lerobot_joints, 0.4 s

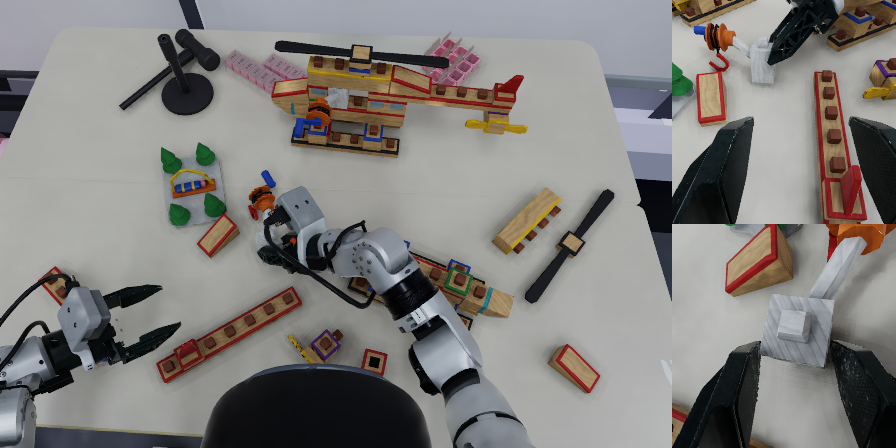R joints -55 -4 25 23 52 61 -1, 325 95 39, 30 71 -63, 63 -64 -43, 39. L joints 23 55 29 -11 -41 8 -68, 208 220 114, 52 -77 -37, -82 -57 3, 54. Camera 63 -5 700, 42 1 -91, 1 -100 0
{"right_j1.pos": -54.9, "right_j2.pos": -4.3, "right_j3.pos": 25.4, "right_j4.pos": 23.3, "right_j5.pos": 52.1, "right_j6.pos": 61.1, "right_j7.pos": -1.3, "right_grip.pos": 48, "left_j1.pos": 23.4, "left_j2.pos": 54.9, "left_j3.pos": 28.8, "left_j4.pos": -11.2, "left_j5.pos": -41.1, "left_j6.pos": 7.6, "left_j7.pos": -68.1, "left_grip.pos": 66}

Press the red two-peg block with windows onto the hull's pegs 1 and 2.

{"right_j1.pos": -56.6, "right_j2.pos": -5.8, "right_j3.pos": 21.9, "right_j4.pos": 20.3, "right_j5.pos": 54.7, "right_j6.pos": 66.3, "right_j7.pos": -3.3, "right_grip.pos": 75, "left_j1.pos": 30.3, "left_j2.pos": 53.6, "left_j3.pos": 37.1, "left_j4.pos": -17.9, "left_j5.pos": -46.2, "left_j6.pos": 21.0, "left_j7.pos": -53.3, "left_grip.pos": 68}
